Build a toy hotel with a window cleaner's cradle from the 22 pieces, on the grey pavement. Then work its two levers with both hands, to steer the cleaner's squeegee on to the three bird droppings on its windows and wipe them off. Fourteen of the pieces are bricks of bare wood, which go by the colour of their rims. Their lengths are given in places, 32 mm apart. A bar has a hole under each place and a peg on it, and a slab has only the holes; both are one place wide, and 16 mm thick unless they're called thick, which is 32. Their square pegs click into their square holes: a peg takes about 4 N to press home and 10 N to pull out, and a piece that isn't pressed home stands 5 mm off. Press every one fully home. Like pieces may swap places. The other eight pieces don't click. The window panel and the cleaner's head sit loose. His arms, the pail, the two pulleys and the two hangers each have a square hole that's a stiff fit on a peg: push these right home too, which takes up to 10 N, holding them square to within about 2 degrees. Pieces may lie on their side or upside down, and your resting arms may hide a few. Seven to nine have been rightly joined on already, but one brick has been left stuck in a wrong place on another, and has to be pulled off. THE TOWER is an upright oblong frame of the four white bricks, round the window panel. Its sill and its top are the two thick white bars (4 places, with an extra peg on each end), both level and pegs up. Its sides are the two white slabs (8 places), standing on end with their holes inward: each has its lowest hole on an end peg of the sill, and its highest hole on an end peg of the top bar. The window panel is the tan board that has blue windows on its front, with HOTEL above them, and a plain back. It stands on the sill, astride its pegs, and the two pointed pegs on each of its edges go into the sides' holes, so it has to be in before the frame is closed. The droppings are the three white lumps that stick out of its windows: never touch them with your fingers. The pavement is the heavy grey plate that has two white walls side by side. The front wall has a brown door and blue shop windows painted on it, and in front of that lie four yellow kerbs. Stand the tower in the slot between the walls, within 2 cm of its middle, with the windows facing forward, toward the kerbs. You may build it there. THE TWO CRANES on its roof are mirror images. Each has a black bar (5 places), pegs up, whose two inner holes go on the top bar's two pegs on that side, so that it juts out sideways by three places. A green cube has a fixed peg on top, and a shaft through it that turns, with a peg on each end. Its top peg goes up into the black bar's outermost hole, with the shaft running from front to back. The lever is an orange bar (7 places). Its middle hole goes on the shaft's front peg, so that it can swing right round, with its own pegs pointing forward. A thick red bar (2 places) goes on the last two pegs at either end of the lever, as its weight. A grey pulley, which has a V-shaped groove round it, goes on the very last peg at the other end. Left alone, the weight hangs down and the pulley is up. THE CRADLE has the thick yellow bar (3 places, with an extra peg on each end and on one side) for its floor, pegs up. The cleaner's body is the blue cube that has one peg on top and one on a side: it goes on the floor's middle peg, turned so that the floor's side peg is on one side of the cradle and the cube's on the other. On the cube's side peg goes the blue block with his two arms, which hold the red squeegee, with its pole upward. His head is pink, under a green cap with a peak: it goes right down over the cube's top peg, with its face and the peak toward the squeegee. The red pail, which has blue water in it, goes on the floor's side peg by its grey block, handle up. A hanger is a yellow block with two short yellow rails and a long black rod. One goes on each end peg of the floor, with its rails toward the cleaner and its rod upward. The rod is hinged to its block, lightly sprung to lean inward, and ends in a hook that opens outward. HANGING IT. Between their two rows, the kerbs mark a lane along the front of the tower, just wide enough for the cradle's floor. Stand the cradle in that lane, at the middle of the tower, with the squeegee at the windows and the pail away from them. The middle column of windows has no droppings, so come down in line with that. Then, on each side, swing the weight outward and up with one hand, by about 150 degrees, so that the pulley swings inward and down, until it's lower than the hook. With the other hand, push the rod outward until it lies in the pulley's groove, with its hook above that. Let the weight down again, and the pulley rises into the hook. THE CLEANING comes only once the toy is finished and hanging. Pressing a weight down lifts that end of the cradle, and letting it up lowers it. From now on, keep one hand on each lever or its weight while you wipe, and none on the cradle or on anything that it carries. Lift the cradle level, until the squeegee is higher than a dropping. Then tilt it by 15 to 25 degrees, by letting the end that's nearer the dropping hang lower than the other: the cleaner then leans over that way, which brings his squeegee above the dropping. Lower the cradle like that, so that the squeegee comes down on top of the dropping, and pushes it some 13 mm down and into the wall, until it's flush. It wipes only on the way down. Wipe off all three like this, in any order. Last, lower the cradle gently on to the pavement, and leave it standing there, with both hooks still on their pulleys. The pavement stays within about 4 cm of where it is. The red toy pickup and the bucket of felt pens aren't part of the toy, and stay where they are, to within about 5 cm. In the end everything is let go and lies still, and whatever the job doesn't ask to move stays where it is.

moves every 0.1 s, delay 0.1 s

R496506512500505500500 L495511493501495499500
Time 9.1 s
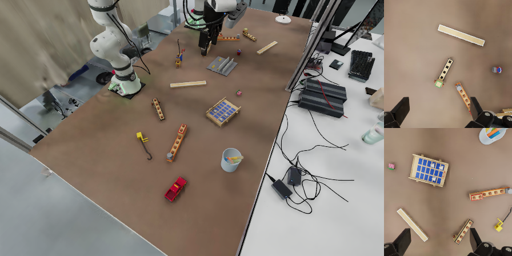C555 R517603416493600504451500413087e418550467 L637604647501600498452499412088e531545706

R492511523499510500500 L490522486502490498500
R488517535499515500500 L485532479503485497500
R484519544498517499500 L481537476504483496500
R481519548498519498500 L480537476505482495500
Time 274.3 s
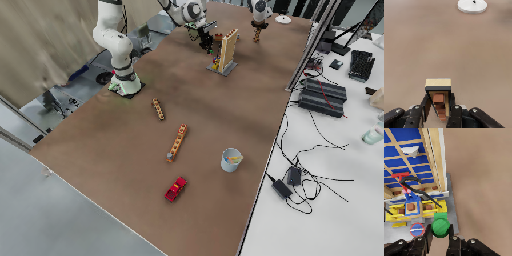C555 R531684548537587467434500425028e423559517 L640683637532571563589499455031e557568673

R528500528500490499490
R528500524501491499490
R529501511500493499490
R527503501500496499490
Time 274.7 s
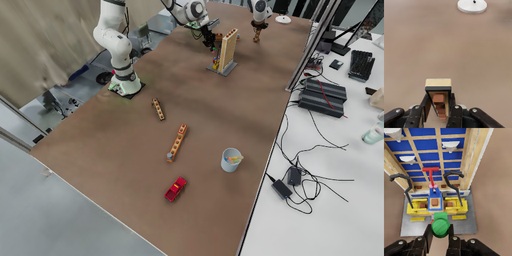C555 R537685557540587471442500419028e427563520 L640683637532571563589499455031e557568673

R520502496
R517502493
R515501493
R513500494
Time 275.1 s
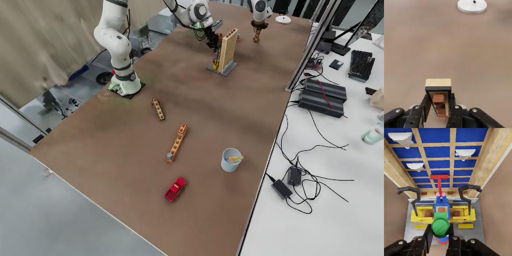C555 R543687556540587471443499418028e431567521 L640683637532571563589499455031e557568673

R510499495
R509499496
R508500497
R508500496
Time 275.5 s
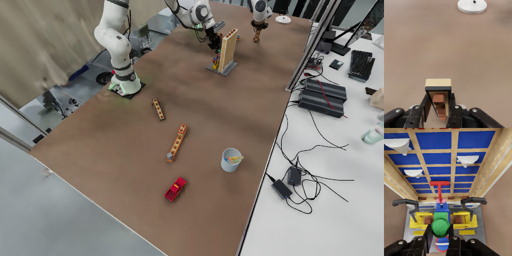C555 R546688554540587471443499418028e433568521 L640683637532571563589499455031e557568673

R508500496
R508500495
R506499497
R504497498
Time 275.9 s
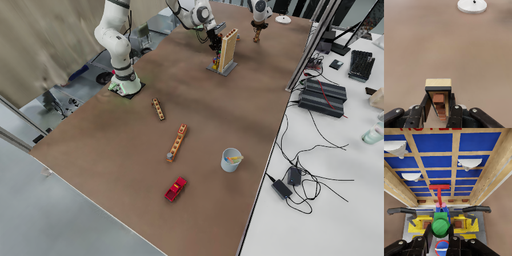C555 R548690553540587471443499418028e434569521 L640683637532571563589499455031e557568673

R503496500
R502495500
R501495500
R501495500
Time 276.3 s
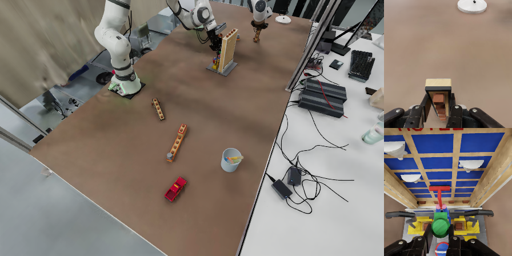C555 R549690553540587471443499418028e435570521 L640683637532571563589499455031e557568673

R501495499
R500496499
R499496499
R498496499
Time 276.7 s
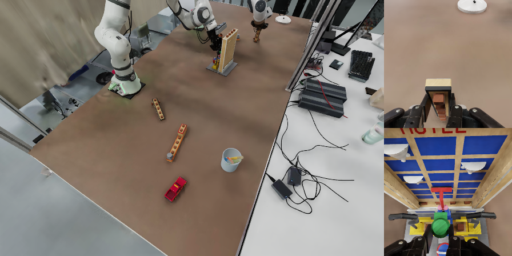C555 R550690553541587472444500417028e435570521 L640683637532571563589499455031e557568673

R498496499
R498497498
R498498498
R497499498
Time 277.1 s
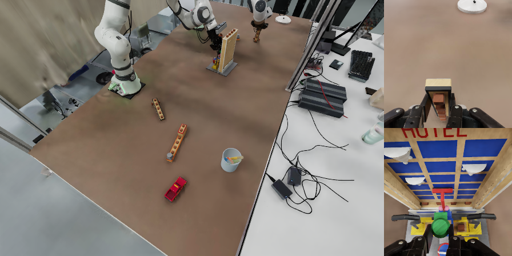C555 R550689553541587472444501417028e435569521 L640683637532571563589499455031e557568673

R497500497
R497500498
R498500498
hold
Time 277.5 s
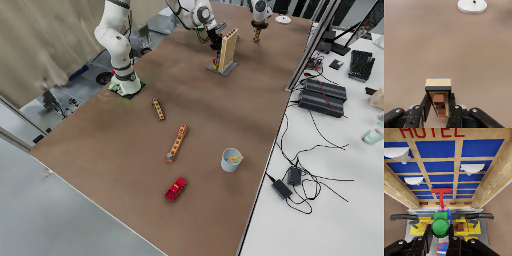C555 R549689553541587472444500417028e435569521 L640683637532571563589499455031e557568673

hold
hold
hold
hold
R502502499
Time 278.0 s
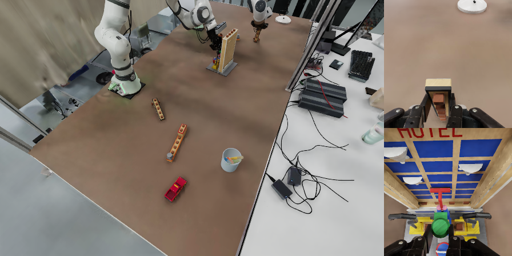C555 R549689553541587472444500417028e434569521 L640683637532571563589499455031e557568673

R503504498499501499490
R503504498
R503503499
R503503500
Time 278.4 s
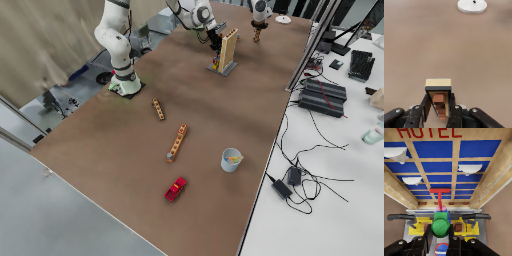C555 R549689552541587472444500417028e434569521 L640683637532571563589499455031e557568673

R503503500
R503503500
R503503500
R503503500
R503503501
R503503501
R503502502
R503501502
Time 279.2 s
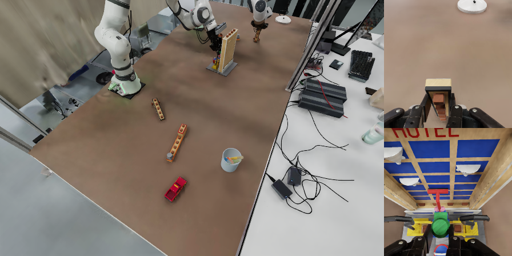C555 R549690551541587471443500418028e435569521 L640683637532571563589499455031e557568673

R503500502
R503499502
R502499501
hold
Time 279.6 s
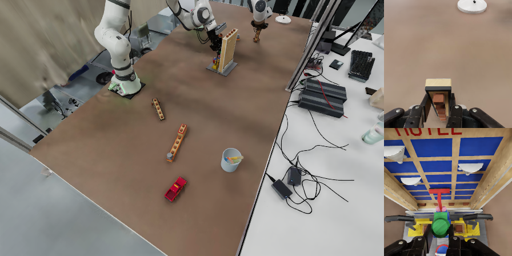C555 R550690552542586471443500418028e435570522 L640683637532571563589499455031e557568673

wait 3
R499502500
R499503500
R499503500
R500504500
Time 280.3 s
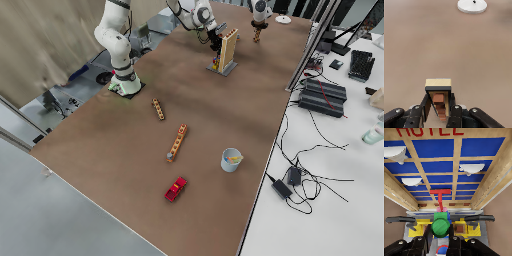C555 R550690552542586471443500418028e435570522 L640683637532571563589499455031e557568673

R500503500
R500503500
R501503501500499500490
R501504501
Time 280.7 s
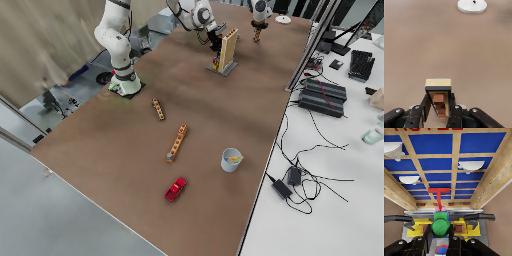C555 R550691552541586471443499418028e435570522 L640683637532571563589499455031e557568673

R501504501
R500505501
R500504501
R500503501
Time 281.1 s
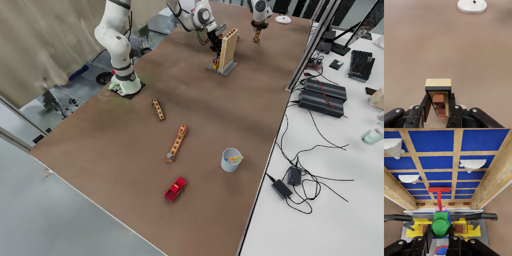C555 R550692552541586470443499418028e435571522 L640683637532571563589499455031e557568673

hold
hold
hold
hold
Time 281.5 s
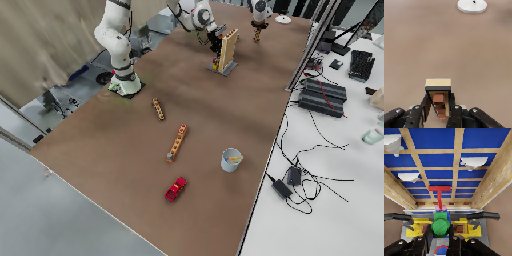C555 R550692552541586471444499417028e436571522 L640683637532571563589499455031e557568673

hold
R500501500
R500503500
R500504500
R500505500
R499504499
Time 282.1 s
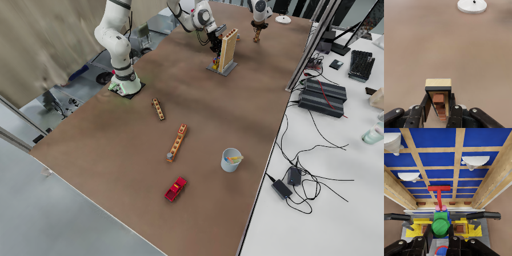C555 R550693552542586471444499417028e436571523 L640683637532571563589499455031e557568673

R500502499
hold
hold
R499502499
R499502499
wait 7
R500501500500500501514 L500488500
R500500500500500500512 L500475499
